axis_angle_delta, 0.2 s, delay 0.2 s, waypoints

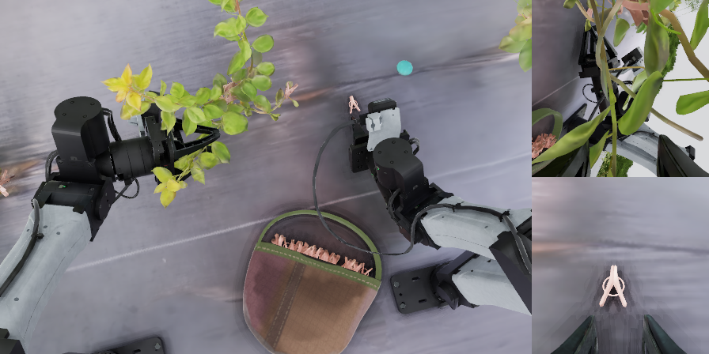R 323 -238 17, 86 0 -51, 2 -100 4, 30. L 311 41 162, 2 -97 -25, 34 -23 91, 44. Camera 135 -2 828, 16 -4 -99, -24 -97 0

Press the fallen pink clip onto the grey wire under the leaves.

right position: 0.6 0.1 1.6; rotation: 0.32 -0.95 -0.03 5.3; gripper: 3.0
left position: 0.4 0.0 -0.3; rotation: 0.59 -0.59 0.56 1.1; gripper: 4.4
